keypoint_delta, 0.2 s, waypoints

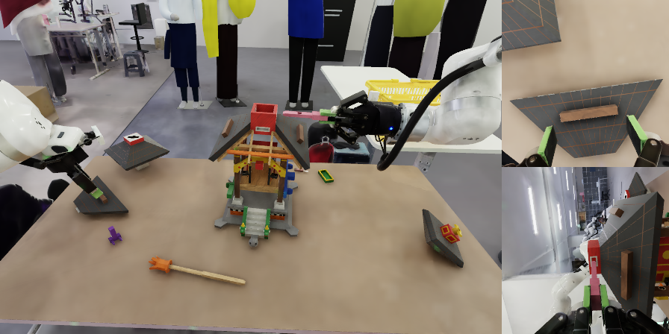R 182 276 611, -99 0 12, 0 100 1, 13. L -444 519 619, 24 94 24, 71 0 -71, 87. Camera 577, 1 57 82, 100 -2 0

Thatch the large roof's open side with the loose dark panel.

R500500500500513500500486500 L503512504503501496497501503
